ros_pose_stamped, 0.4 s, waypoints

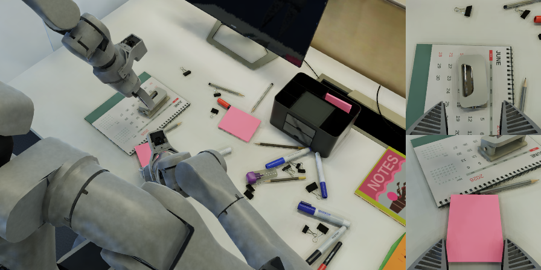R 333 5 18, 37 45 -82, 78 -63 0, 72. L 463 137 85, 33 -6 -94, -17 -99 0, 70. Camera -159 -395 1074, 50 27 -82, 48 -88 1
right_pose: {position: {x: 0.3330, y: 0.0048, z: 0.0185}, orientation: {x: -0.860, y: -0.410, z: -0.274, w: 0.129}}
right_gripper: {position: 0.0717}
left_pose: {position: {x: 0.4635, y: 0.1371, z: 0.0847}, orientation: {x: 0.981, y: -0.085, z: 0.172, w: 0.016}}
left_gripper: {position: 0.0705}

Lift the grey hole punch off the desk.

right_pose: {position: {x: 0.3338, y: 0.0045, z: 0.0370}, orientation: {x: -0.860, y: -0.410, z: -0.274, w: 0.129}}
right_gripper: {position: 0.0621}
left_pose: {position: {x: 0.4683, y: 0.1349, z: 0.0717}, orientation: {x: 0.983, y: -0.061, z: 0.175, w: 0.010}}
left_gripper: {position: 0.0719}
